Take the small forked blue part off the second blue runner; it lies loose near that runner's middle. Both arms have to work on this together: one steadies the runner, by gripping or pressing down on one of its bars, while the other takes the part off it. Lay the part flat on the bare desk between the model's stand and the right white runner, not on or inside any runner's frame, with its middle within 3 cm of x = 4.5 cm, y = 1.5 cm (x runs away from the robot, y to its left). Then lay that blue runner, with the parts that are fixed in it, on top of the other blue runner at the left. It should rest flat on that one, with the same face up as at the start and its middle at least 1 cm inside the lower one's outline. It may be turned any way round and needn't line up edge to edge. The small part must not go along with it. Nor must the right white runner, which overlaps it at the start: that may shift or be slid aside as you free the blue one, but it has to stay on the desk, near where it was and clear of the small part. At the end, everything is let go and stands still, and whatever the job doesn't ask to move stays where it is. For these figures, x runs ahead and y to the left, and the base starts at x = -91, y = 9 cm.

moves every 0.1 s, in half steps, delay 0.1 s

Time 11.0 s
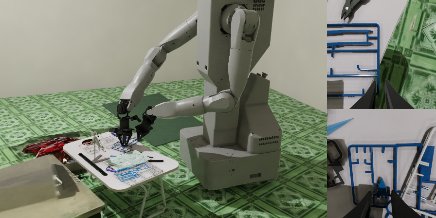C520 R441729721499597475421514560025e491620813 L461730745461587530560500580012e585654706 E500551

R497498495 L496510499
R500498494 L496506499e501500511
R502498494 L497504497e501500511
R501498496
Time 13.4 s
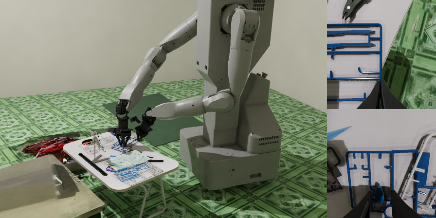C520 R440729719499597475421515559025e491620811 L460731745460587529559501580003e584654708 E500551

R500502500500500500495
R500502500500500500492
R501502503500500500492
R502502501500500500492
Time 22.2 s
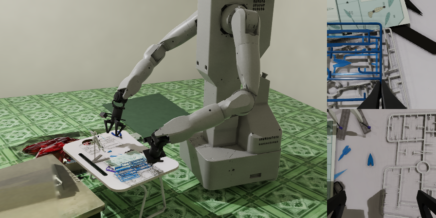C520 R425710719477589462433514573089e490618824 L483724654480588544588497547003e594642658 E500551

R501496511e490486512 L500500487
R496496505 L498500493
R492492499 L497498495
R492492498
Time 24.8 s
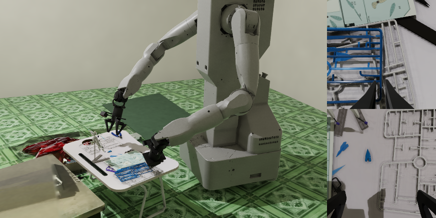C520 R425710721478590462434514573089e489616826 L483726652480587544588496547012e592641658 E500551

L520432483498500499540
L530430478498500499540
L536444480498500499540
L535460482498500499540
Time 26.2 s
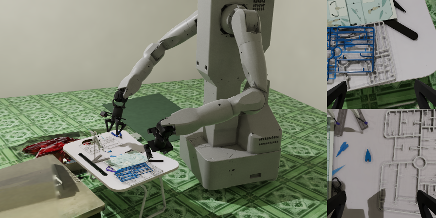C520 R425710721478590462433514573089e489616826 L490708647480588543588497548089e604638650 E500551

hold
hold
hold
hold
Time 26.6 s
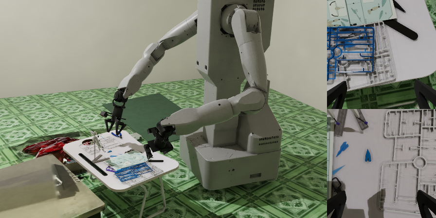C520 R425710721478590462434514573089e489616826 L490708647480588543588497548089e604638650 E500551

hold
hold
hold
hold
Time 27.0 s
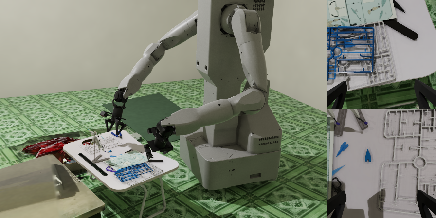C520 R425710721478590462434514573089e489616826 L490708647480588543588496548089e604638650 E500551

hold
hold
hold
hold
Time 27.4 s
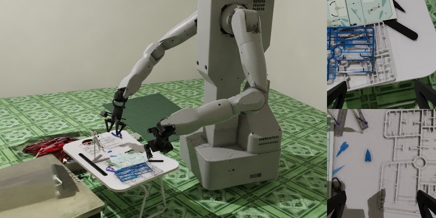C520 R425710721478590462434514573089e489616826 L490708647480588543588496548089e604638650 E500551

done
